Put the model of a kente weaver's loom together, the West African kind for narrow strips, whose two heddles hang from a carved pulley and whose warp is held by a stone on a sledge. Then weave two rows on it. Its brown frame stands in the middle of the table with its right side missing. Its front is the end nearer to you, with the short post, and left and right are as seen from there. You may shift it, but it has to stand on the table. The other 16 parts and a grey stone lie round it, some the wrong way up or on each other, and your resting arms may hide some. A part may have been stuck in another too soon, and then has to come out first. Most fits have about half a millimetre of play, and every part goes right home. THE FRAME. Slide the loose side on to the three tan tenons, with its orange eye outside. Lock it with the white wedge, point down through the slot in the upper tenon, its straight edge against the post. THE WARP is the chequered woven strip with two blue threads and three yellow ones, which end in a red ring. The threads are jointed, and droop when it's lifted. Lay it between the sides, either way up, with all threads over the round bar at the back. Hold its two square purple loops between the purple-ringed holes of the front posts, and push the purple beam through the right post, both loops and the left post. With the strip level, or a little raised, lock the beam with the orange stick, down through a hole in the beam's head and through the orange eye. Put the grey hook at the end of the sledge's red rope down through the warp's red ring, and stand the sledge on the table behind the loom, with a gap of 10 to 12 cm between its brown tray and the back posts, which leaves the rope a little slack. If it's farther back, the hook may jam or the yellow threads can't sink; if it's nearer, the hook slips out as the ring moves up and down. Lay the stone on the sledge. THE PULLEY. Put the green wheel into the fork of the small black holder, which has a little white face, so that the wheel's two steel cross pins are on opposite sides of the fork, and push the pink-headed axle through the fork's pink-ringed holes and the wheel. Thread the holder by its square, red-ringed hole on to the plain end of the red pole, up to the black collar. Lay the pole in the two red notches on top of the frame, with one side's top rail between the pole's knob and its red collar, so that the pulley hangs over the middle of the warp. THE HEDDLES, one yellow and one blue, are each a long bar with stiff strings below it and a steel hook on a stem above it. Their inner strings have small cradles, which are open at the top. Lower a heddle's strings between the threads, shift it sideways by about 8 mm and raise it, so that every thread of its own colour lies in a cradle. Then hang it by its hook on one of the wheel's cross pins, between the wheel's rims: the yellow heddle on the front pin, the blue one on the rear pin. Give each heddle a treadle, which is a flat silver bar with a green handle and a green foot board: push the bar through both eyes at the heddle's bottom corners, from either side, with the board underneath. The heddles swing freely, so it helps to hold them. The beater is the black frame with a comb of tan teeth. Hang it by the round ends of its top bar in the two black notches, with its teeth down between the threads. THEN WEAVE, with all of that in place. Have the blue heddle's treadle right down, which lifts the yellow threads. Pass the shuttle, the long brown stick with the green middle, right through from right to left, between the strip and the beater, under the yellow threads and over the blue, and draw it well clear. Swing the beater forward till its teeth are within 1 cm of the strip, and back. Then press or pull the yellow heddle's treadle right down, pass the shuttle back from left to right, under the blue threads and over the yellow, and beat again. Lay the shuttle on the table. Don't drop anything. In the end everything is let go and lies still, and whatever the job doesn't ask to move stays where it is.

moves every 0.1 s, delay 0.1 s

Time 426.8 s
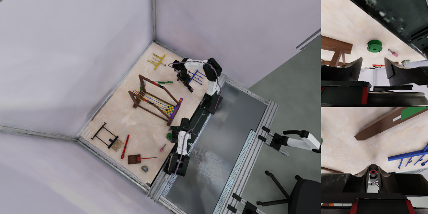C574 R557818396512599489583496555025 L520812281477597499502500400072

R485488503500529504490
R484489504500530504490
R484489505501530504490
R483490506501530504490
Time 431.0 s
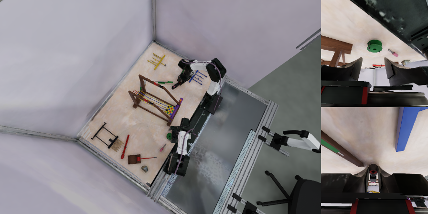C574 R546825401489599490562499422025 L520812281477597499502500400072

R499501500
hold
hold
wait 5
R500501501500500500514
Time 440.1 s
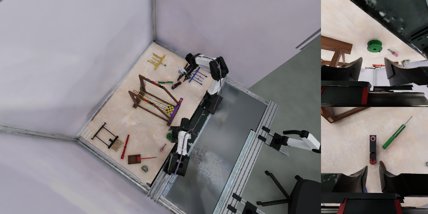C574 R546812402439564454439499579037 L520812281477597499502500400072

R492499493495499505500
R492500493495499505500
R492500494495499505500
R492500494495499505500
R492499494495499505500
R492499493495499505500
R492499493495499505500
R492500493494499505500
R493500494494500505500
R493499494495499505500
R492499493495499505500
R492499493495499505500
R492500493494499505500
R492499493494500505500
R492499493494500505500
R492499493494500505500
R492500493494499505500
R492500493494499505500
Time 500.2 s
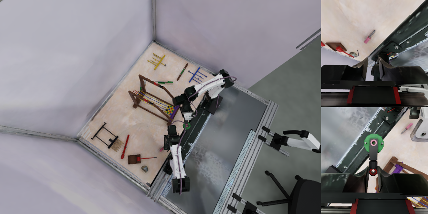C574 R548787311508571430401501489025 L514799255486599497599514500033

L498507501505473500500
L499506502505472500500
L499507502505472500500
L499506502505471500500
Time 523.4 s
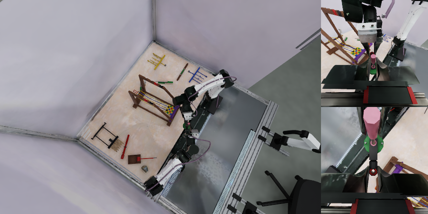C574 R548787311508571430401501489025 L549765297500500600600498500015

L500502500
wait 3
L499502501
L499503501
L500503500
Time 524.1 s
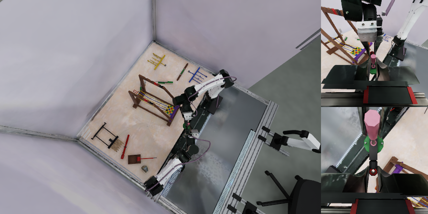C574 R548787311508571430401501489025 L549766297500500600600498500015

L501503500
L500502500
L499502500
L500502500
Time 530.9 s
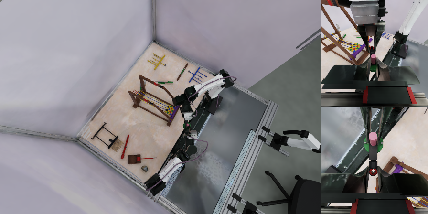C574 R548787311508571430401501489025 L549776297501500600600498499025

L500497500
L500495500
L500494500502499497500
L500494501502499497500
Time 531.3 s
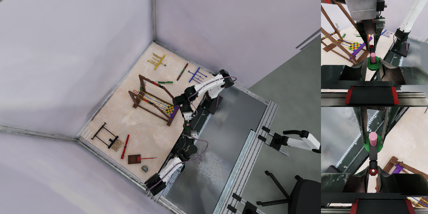C574 R548787311508571430401501489025 L550777297501502600600500499036

L500493501502499497500
L500492501502499496500
L500491500502499496500
L500491500502499496500
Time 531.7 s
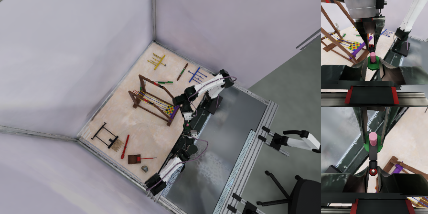C574 R548787311508571430401501489025 L550778297501503600600501499036

L500491500502499496500
L500491500502499496500
L500491500502499496500
L499491501502499497500
L499491501502499497500
L499492501502499497500
L500492500502499497500
L499492501502499498500
L499492501502499498500
L499492501502499498500
L500492500502499498500
L500492500502499498500
L499492501502499498500
L499492501502499498500
L499492501502499498500
L500492501502500498500
L500491496502500498500
L500490490502499498500
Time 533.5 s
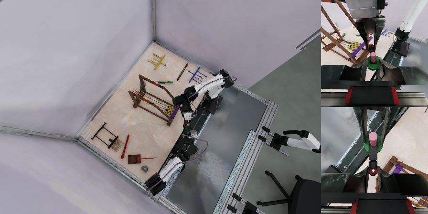C574 R548787311508571430401501489025 L550777297501502600600500499036

L499490486
L499492484
L495495484
L494495484500497501500
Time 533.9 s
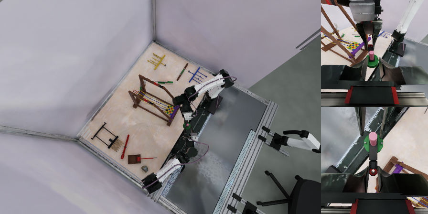C574 R548787311508571430401501489025 L551775292503500600600497497036

L491496485500495499500
L488498486499494498500
L480502489498490495500
L473504490498487492500
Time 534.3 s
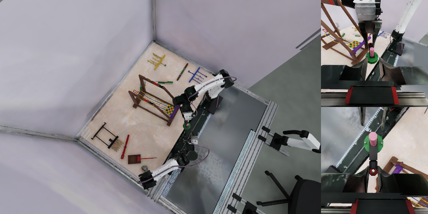C574 R548787311508571430401501489025 L550774288502500600600495498036

L465507492497483488500
L462510493497481485500
L459513494496479483500
L457512494497478482500
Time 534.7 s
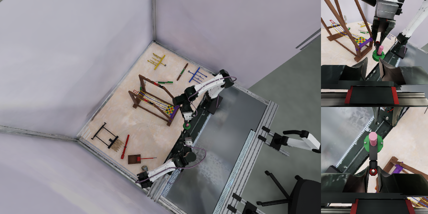C574 R548787311508571430401501489025 L542776285489502599598482511036

L455510494497478481500
L456510493498478480500
L456511492497479480500
L458512492497480480500
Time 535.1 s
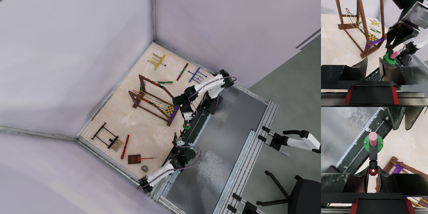C574 R548787311508571430401501489025 L530780284469509595588465532036

L459512492497481480500
L463512492498483480500
L466511492498484479500
L470510493498486479500
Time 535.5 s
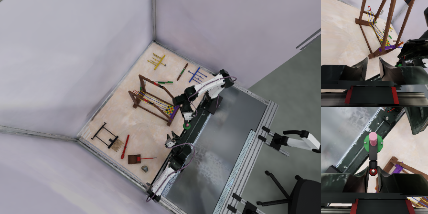C574 R548787311508571430401501489025 L515785282449519584569451553036

L474508495498488480500
L481506498499492482500
L489503500501496484500
L498498503502501489500
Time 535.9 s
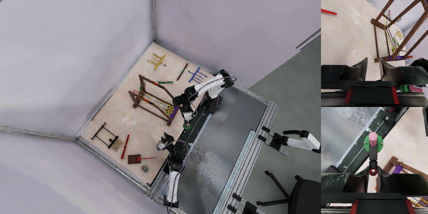C574 R548787311508571430401501489025 L503789278437532571546442567036

L500496505502502491500
L499495505502501493500
L495494504502499493500
L493492503502498494500
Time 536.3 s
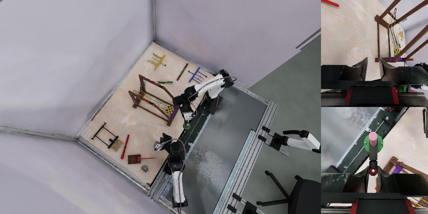C574 R548787311508571430401501489025 L501792278438539568538439569036

L494489504503498495500
L495487505504498496500
L494487506505498496500
L495486505505498497500
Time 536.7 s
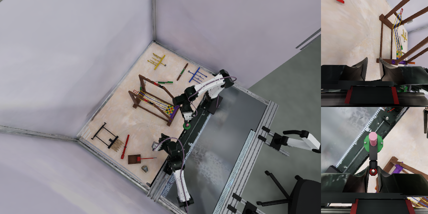C574 R548787311508571430401501489025 L499794277438545565531439572036

L496485506505499499500
L499483507506501501500
L499483507506501501500
L498483506506500502500
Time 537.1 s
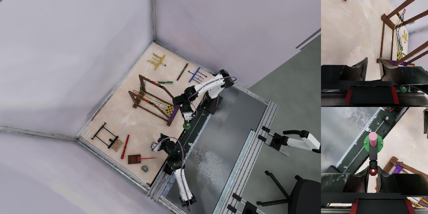C574 R548787311508571430401501489025 L498795277439547564528438573036

L498483506505500502500
L497483505505500502500
L497483505505500502500
L497483505505500502500
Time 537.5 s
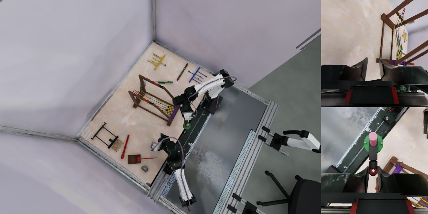C574 R548787311508571430401501489025 L499795277439547564528437573036

L497483505505499503500
L497483505505499503500
L497485504505499503500
L496488503503499502500
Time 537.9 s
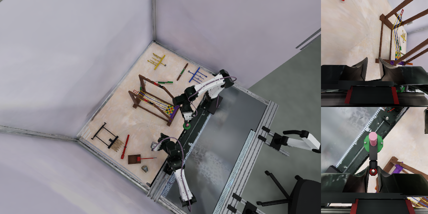C574 R548787311508571430401501489025 L499793278439546565529436572036

L496489503503499502500
L497489503503499502500
L497489503503499502500
L497489503503499502500
L497489503503499502500
L497489503503499502500
L497489503503499502500
L498490503503499502500
L498491502502499502500
L498493501
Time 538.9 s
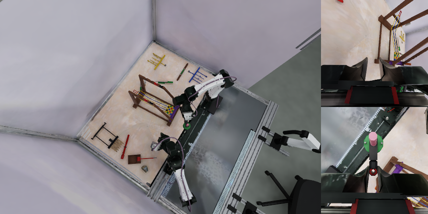C574 R548787311508571430401501489025 L498792278439544566529435571036

L498496500
L498497500
L498497500
L499497500
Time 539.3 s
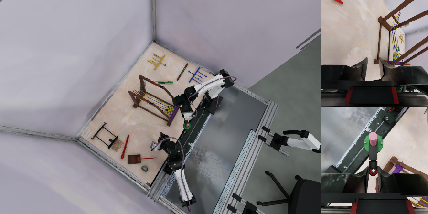C574 R548787311508571430401501489025 L498791278438544565529435570036

L487501499500494495500
L476505497500489489500
L467508496499484484500
L468509498500485482500
L473507503503488482500
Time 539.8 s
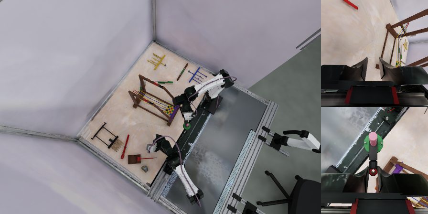C574 R548787311508571430401501489025 L489794275433553552509437577036

L472505504504488482500
L470504503504486482500
L469503504504485483500
L469503503504485483500
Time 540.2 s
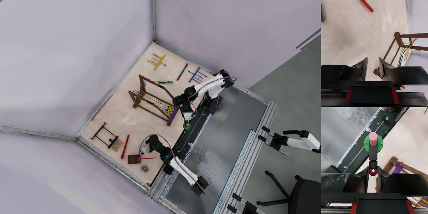C574 R548787311508571430401501489025 L479799274438567539483439577036

L468504502504484483500
L467504500503483483500
L467506499502482483500
L469508497501482482500
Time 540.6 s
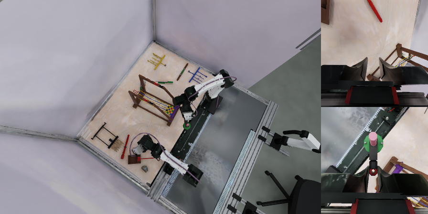C574 R548787311508571430401501489025 L468802273445579528458445572036

L472508495501482482500
L474510493500481480500
L476512492499481479500
L478514491499481477500
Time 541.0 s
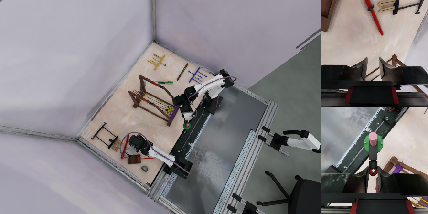C574 R548787311508571430401501489025 L455804273454587518437453562036

L479514490498481477500
L481514489498480476500
L483514489498480476500
L487513489498481476500
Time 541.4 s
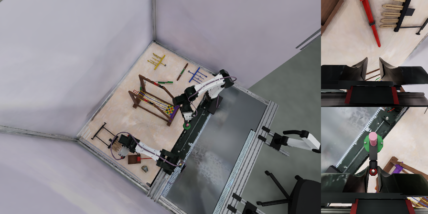C574 R548787311508571430401501489025 L442808272467594510420466549036

L493512489498483477500
L499509490498485479500
L508506491498490483500
L511504492498491485500
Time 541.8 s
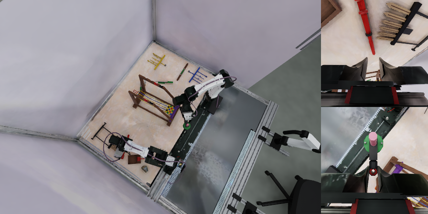C574 R548787311508571430401501489025 L433811271480598505409480536036

L512504492498492486500
L508503492499492486500
L508504492499493487500
L509504492499493487500
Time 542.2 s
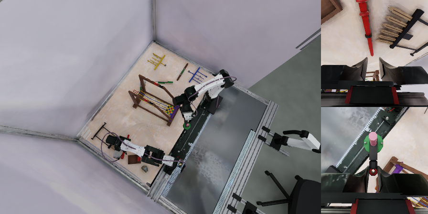C574 R548787311508571430401501489025 L431812271486599504406486530036

L510503492498494487500
L509503493498494487500
L512502493498495489500
L515502493499496490500
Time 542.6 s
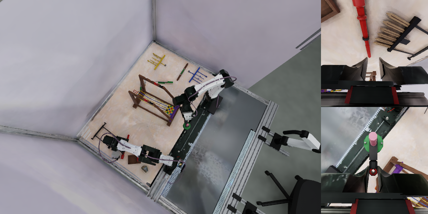C574 R548787311508571430401501489025 L428813270491600502404490525036

L518500493499497491500
L517499494499498492500
L516499494499498492500
L515499494499499493500
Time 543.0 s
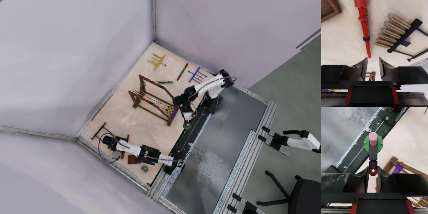C574 R548787311508571430401501489025 L428814270493600502403493524036

L515499494499499493500
L515500494499499493500
L515500494499499493500
L515500494499499493500
L515500494499499493500
L514500495499499494500
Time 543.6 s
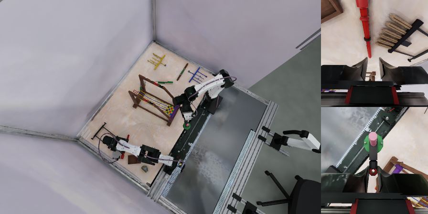C574 R548787311508571430401501489025 L429814270494600502403494523036

L511499497499499495500
L508499498500500497500
L505499499
L503499499
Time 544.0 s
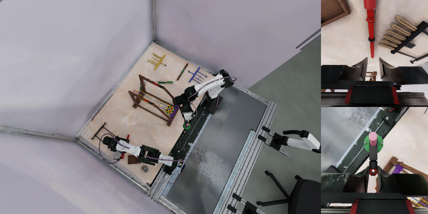C574 R548787311508571430401501489025 L431814269498600501403498523036

L503499500
L503499500
L503499500
L503499500
L503499500
L503499500
L503499500
L502499500
L502499500
L502499500
L503508500
L503515500
L502520500
L503520500
